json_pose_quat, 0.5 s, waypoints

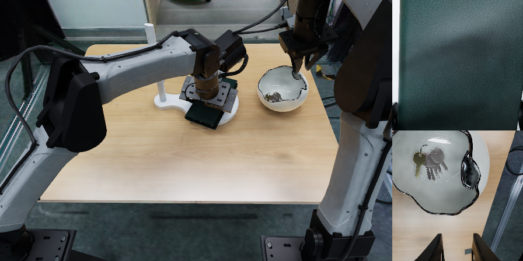R 397 -313 166, 0 -20 -98, 18 -96 20, 26. L 388 -93 37, 31 -8 -95, -31 -95 -2, 98. Camera -60 -77 556, 56 3 -83, 3 -100 -2
{"right": {"position": [0.397, -0.313, 0.166], "rotation": [0.099, 0.991, 0.091, -0.008], "gripper": 0.026}, "left": {"position": [0.388, -0.093, 0.037], "rotation": [0.016, 0.973, -0.159, 0.164], "gripper": 0.098}}

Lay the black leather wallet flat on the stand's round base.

{"right": {"rotation": [0.099, 0.991, 0.092, -0.008]}, "left": {"position": [0.374, -0.092, 0.104], "rotation": [0.033, 0.970, -0.157, 0.184]}}
